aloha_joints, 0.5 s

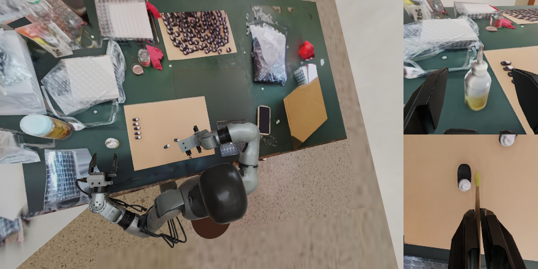R joints -118 -33 94 -22 79 67 18, 199 -32 52, 1 -1 -100, 97 24 1, 4. L joints 22 30 57 -15 -43 17 -55, 191 341 120, 97 -20 -14, -20 -98 2, 61. Camera 176 168 847, 5 -29 -95, -17 -95 28
[0.389, 0.518, 1.001, -0.254, -0.742, 0.291, -0.964, 0.75, -2.059, -0.578, 1.645, -0.381, 1.371, 1.167, 0.318, 0.05]

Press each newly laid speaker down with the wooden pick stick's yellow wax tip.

[0.389, 0.518, 1.001, -0.254, -0.742, 0.291, -0.964, 0.75, -2.022, -0.629, 1.645, -0.455, 1.398, 1.172, 0.258, 0.00]
